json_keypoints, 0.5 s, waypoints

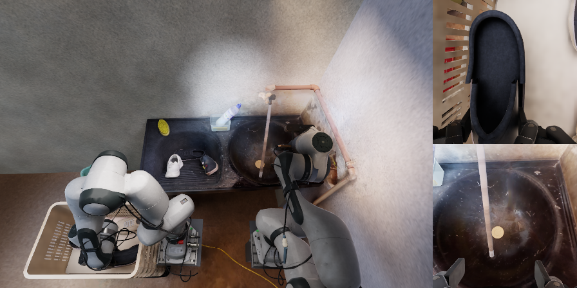R 348 -302 261, 46 0 -89, 0 -100 0, 89. L -132 565 -96, -23 -16 -96, 94 24 -26, 59. Camera -184 33 1157, 52 2 -85, 3 -100 0
{"right": {"points": [292.8, -301.7, 367.6, 347.7, -247.4, 260.8, 347.5, -356.4, 260.9]}, "left": {"points": [-104.6, 584.7, 19.4, -95.4, 574.3, -106.2, -169.1, 555.7, -85.3]}}

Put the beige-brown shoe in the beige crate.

{"right": {"points": [292.8, -301.7, 367.6, 347.7, -247.3, 260.8, 347.5, -356.4, 260.9]}, "left": {"points": [-113.9, 560.7, -24.8, -122.5, 548.3, -145.4, -159.4, 539.1, -135.4]}}
